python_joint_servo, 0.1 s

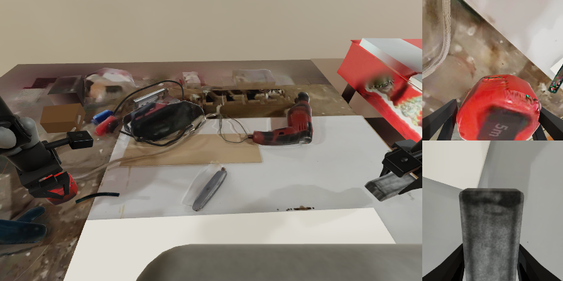R joints -94 75 -112 -85 7 -27 -53, 339 -376 75, -6 16 -98, 94 34 0, 46. L joints -85 85 -97 -106 33 43 -44, 330 413 79, 1 0 -100, -74 -68 0, 69. Torso joints 535. Base. Camera 64 59 498, 70 0 -71, 0 -100 0
right.servo_j([-1.636, 1.302, -1.963, -1.491, 0.116, -0.467, -0.925])
right.gripper.move(0.046)
left.servo_j([-1.480, 1.490, -1.693, -1.855, 0.577, 0.751, -0.768])
left.gripper.move(0.069)
torso.move(0.535)
base.move(0.000, 0.000, 0.000)

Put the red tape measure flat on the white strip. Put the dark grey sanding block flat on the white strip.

right.servo_j([-1.706, 1.342, -2.011, -1.619, 0.137, -0.351, -0.943])
right.gripper.move(0.000)
left.servo_j([-1.518, 1.527, -1.728, -1.947, 0.599, 0.811, -0.736])
left.gripper.move(0.028)
